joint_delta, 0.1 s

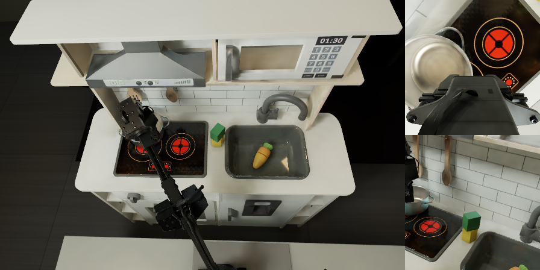R joints 29 35 -49 -10 103 76, 386 183 143, 11 -13 -99, -76 -65 0, 32. Camera 0 -1 797, 49 5 -87, -1 -100 -7

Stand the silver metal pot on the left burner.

R500503497507504499499
